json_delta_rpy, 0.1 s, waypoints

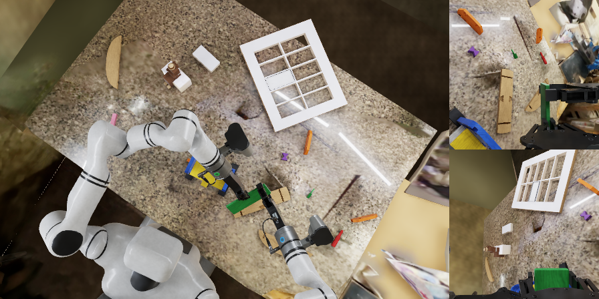R 331 -173 234, 50 60 -62, -18 -63 -75, 60. L 297 -128 238, -19 -63 -75, -50 -60 62, 7. Camera 292 -54 1163, 10 5 -99, 48 -88 1

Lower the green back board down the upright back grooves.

{"right": {"position": {"x": -1.8, "y": -1.0, "z": 0.0}, "rotation": {"roll": -0.1, "pitch": 0.2, "yaw": 0.0}, "grip": 1.00}, "left": {"position": {"x": 0.8, "y": 1.0, "z": -0.5}, "rotation": {"roll": -0.1, "pitch": -0.4, "yaw": -0.1}, "grip": 0.00}}
